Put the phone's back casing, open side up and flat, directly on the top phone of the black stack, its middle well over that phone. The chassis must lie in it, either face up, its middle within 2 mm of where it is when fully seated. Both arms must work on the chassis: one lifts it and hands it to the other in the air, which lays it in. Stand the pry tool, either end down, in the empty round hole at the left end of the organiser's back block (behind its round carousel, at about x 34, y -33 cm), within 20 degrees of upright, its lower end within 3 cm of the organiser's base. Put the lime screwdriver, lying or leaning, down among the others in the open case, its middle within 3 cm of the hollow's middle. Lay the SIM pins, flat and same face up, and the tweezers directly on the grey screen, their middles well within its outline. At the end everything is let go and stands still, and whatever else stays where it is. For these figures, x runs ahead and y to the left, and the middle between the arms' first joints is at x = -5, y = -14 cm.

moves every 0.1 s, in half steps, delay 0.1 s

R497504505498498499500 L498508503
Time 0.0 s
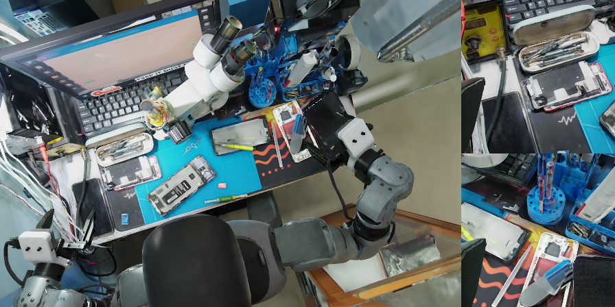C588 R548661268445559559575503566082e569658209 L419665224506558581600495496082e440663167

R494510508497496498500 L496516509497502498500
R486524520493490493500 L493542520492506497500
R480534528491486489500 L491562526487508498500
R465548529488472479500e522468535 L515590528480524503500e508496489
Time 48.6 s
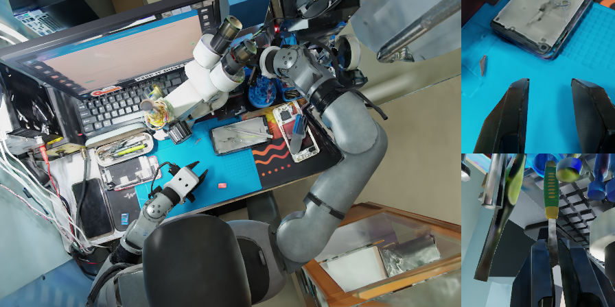C588 R509680310451582531467516407006e551620259 L485703247559556558571499429025e436669181

R503504500
R504506501
hold
hold
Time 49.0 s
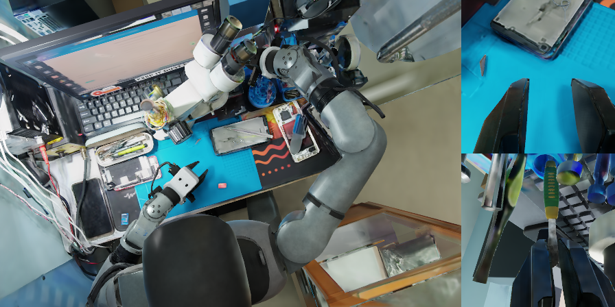C588 R509680311451581531466516407006e550619259 L485703247559556558571499429025e436669181

hold
hold
hold
R501502498498500499514
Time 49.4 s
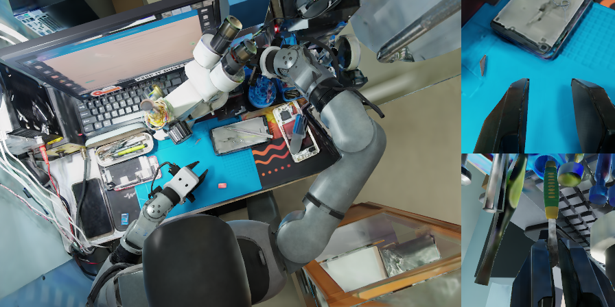C588 R510680311451581532466515407006e550619259 L485703247559556558571499429025e436669181

R501500498498500499511
R500498500500500500507
R496496502
R496496502
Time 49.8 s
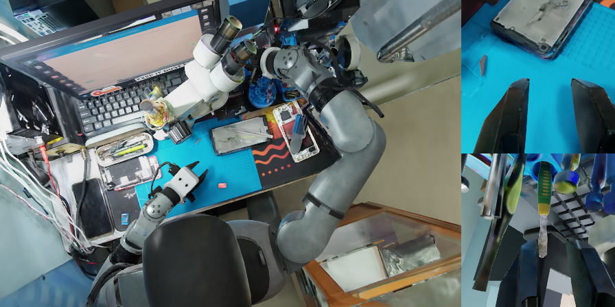C588 R510681310452582531466515407016e550619259 L485703247559556558571499429025e436669181

R499496502
R499490502
R499484502
R500472500
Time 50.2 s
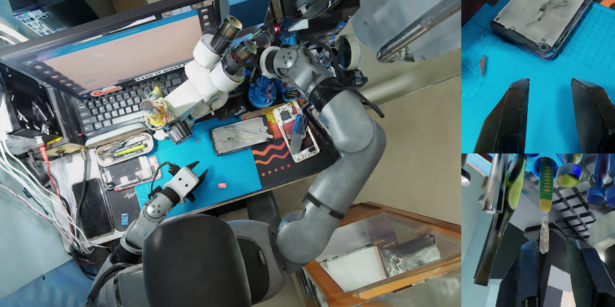C588 R510679311452582532466516407016e550618259 L485703247559556558571499429025e436669181

R501462496
R505458486
R511460478e511464481
R510474475e510468483
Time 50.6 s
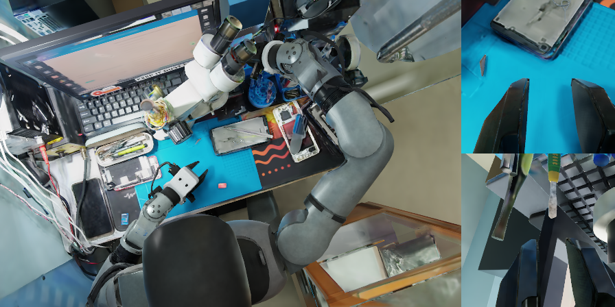C588 R510670310451581533465517408016e551614257 L485703247559556558571499429025e436669181

R512494476494500498500
R510508483494500498500
R504506491
R502504494
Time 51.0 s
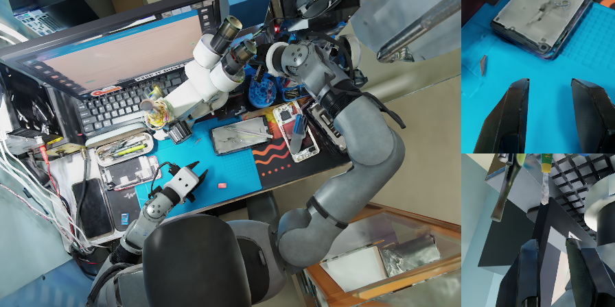C588 R511669308452581532465516407016e552611255 L485703247559556558571499429025e436669181

R501504496
R501504496
R501504496
R501504498
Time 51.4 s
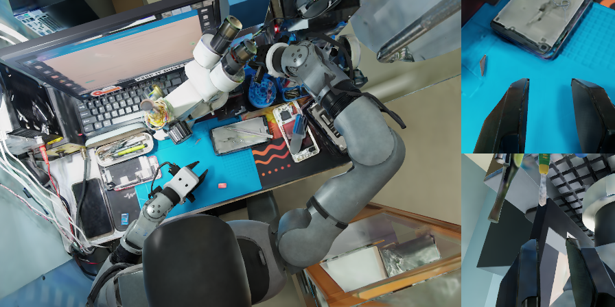C588 R511669308452582531466515407016e552611255 L485703247559556558571499429025e436669181

hold
hold
hold
hold
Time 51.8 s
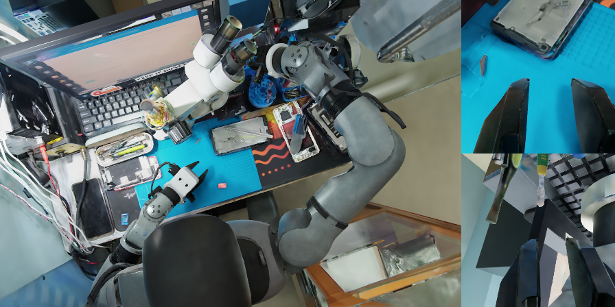C588 R511669307452582531466515407016e552611255 L485703247559556558571499429025e436669181

hold
hold
hold
hold
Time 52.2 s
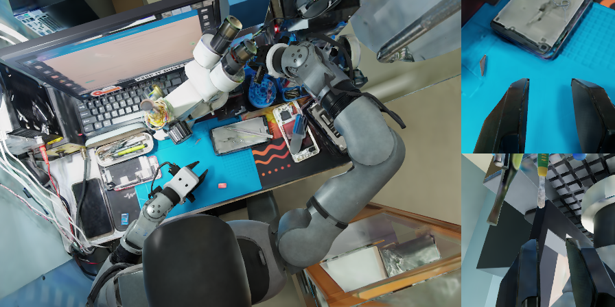C588 R511669308452582531466515407016e552611255 L485703247559556558571499429025e436669181

hold
hold
hold
hold
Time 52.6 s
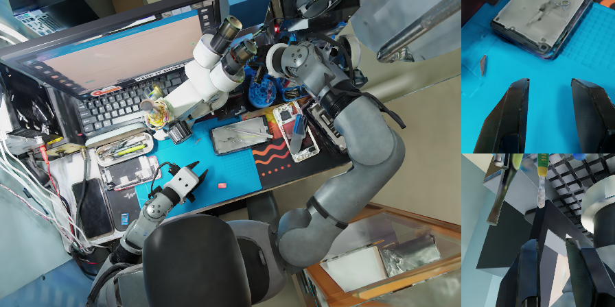C588 R511669308452582531466515407016e552611255 L485703247559556558571499429025e436669181

done
